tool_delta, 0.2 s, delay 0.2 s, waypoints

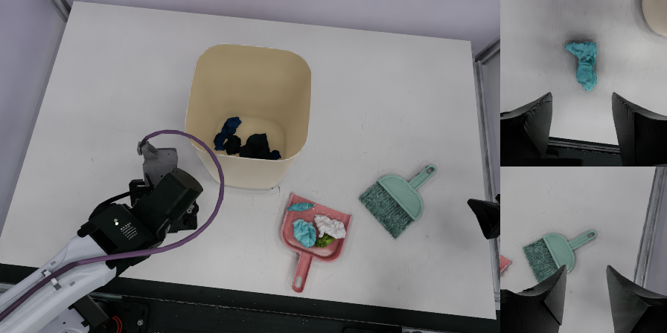R 450 576 102, -15 50 86, 99 1 16, 48. L -154 679 97, -4 88 47, 100 2 5, 73. Camera 746, 1 96 28, 100 -2 0

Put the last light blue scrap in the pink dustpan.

R505509495496499501501 L505504504499504496501
